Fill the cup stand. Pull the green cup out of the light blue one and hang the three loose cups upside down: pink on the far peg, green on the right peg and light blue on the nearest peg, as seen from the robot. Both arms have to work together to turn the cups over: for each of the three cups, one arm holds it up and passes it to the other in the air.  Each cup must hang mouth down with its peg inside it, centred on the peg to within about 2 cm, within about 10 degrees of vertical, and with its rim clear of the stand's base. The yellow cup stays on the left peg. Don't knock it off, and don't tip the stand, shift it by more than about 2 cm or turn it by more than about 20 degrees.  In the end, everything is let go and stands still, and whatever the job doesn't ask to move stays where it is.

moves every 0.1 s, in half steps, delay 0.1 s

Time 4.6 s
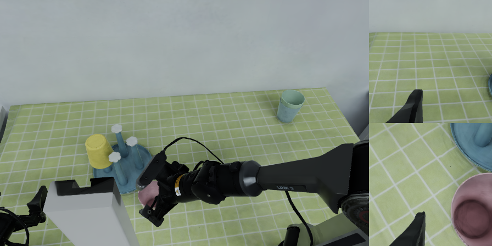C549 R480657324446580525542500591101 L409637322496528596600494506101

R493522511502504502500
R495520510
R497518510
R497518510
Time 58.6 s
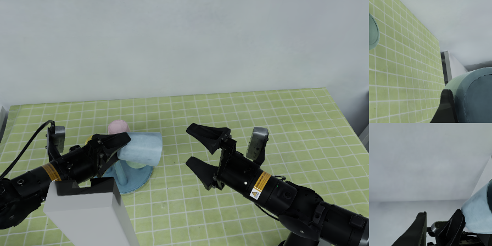C549 R500604328419500559500600501099 L467613337567529568543410496058

R504504500 L481508513510506547490
L481510513510508547490
L483512515508510549490
L483514515508510549490
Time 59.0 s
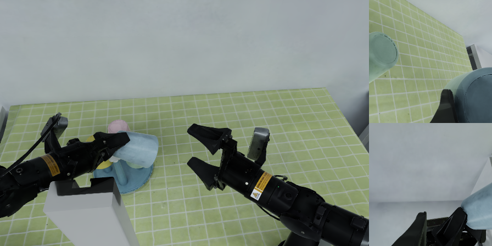C549 R501604328419500559501600501099 L465613339561540568563423489058

L483514513506512549490
L483516513504514546490
L481514513504516546490
L483512511504518546490
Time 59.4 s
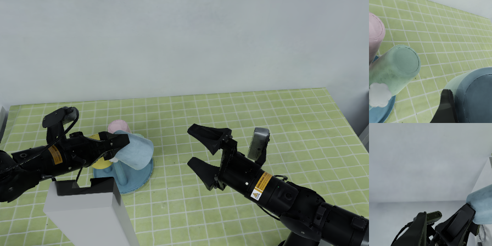C549 R501604328419500559501600501099 L463615341554553565580443480058

L485512509502518544490
L485514509500518544490
L481514511500520544490
L479514512500522544490
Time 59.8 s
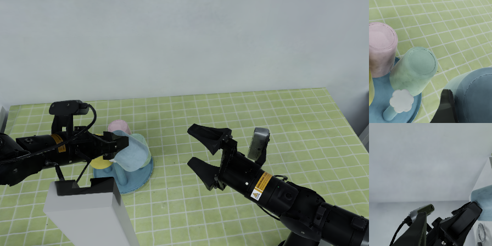C549 R501604328419500559501600501099 L463617342548564560588463469058

L479512512500524544490
L481514513499524542490
L479516514495524542490
L475518516495524542490
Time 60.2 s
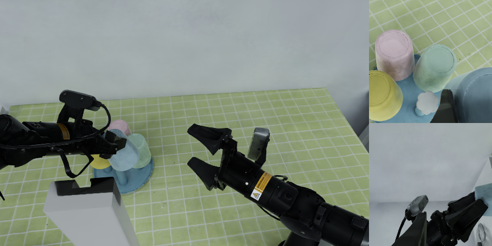C549 R501604328419500559501600501099 L460619344539574555589486456058

L468532522493514532490
L464546527494502522490
L470564522497496512490
L479578512498494504490
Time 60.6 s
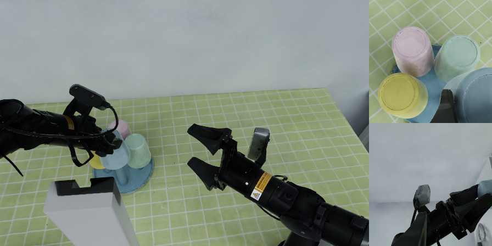C549 R501604328419500559501600501099 L457625348530581550586499449058

L488584505
L490576503
L494564504
L494540502
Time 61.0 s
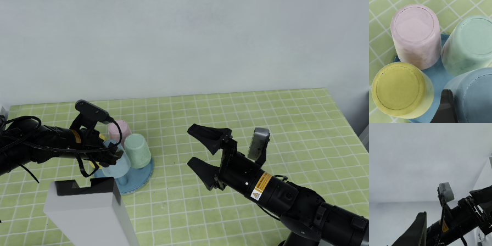C549 R501604328419500559501600501099 L455637349529582550587500450058

L494534502
L494532500
L492534499
L492530497
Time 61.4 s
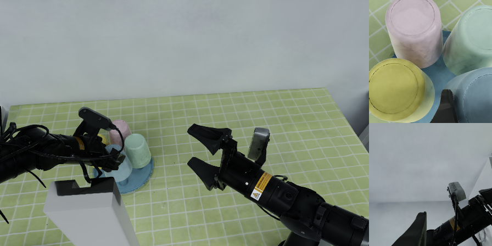C549 R501604328419500559501600501099 L455642349529581550587500450058

L492526499
L492524499
L492524497
L492526497
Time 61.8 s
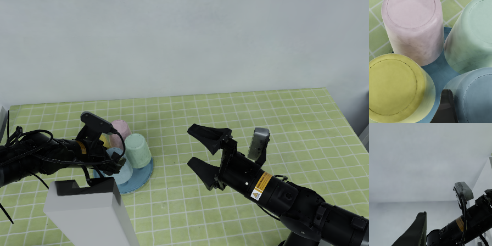C549 R501604328419500559501600501099 L455646349529581550587500450058

L494522498
L494514498
L494508498
L492506497
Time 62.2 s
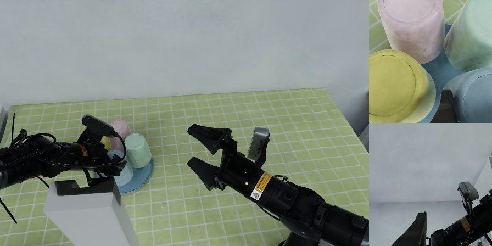C549 R501604328419500559501600501099 L455648349529581550587500450058

L492506497
L492506497
L494506498
L494504498
L496504498
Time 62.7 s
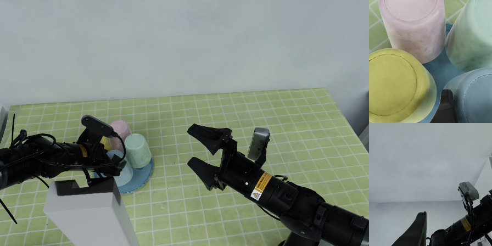C549 R501604328419500559501600501099 L455648349529581551587500450058

L496504498
L496504496
L496504496
L496504496
L496504496
L498504496
L498504496
L498504498
L498504498
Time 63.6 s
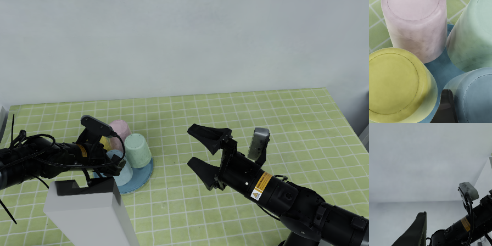C549 R501604328419501559501600501099 L455648350529581551587500451058

L498504498
L498502498
L498502498
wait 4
L500502498498500502514
L500502498500500502512
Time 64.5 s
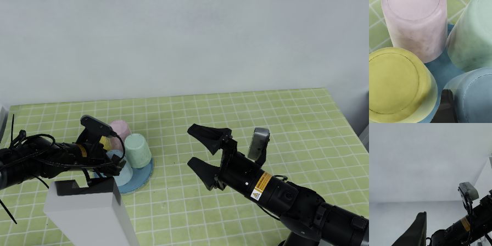C549 R501604328419501559501600501099 L455648350529581551587500451059

L500500500500500500509
L507488511506502496500
L511484515508502497500
L511486513506502496500
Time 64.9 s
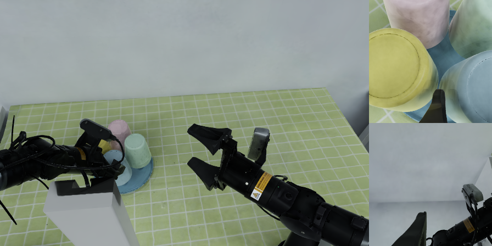C549 R501604328419501559501600501099 L453650347527584548587500451069

L509486511506500496500
L507490509
L502468504
L500446498
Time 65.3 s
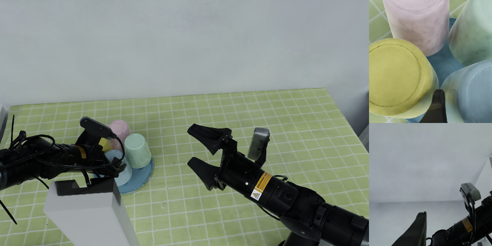C549 R501604328419501559501600501099 L454649349528582550588500452069

L493412485
L486390473
L472392450
L461402431
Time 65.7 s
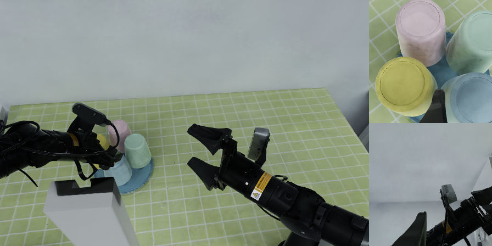C549 R501604328419501559501600501099 L453635348528581551588500452069

L470442443
L483474465
L493494483
L497498490
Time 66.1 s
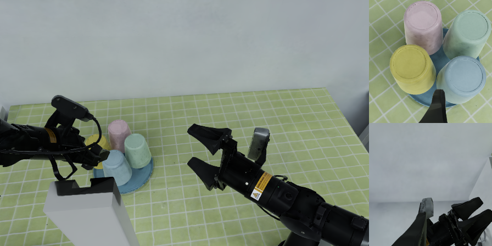C549 R501604328419501559501600501099 L449625342528581551588500452069

L499498492
L499498492
L498498494
L498498496
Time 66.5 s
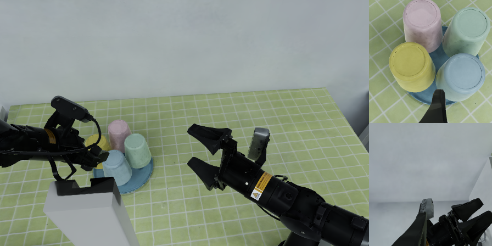C549 R501604328419501559501600501099 L449625341528582550587500451069

hold
hold
hold
hold
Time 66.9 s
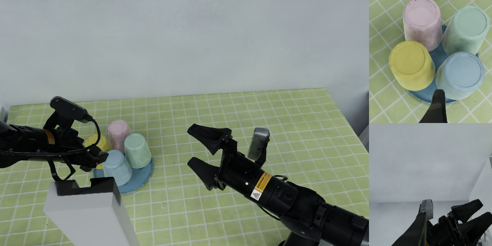C549 R501604328419501559501600501099 L449625340528582550587500451069

hold
hold
hold
hold
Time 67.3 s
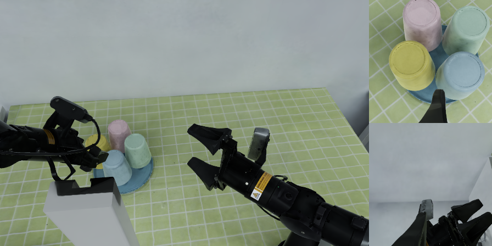C549 R501604328419501559501600501099 L449625340528582550587500451069

hold
hold
hold
hold
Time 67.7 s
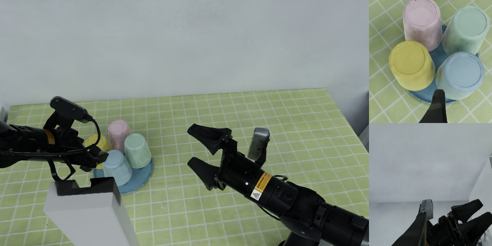C549 R501604328419501559501600501099 L449625340528582550587500451069

hold
hold
hold
hold
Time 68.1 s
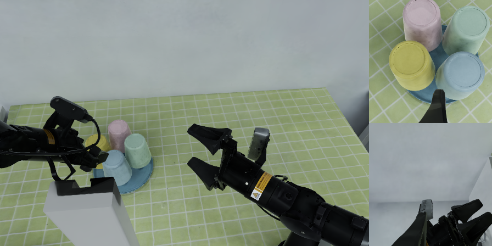C549 R501604328419501559501600501099 L449625340528582550587500451069

done
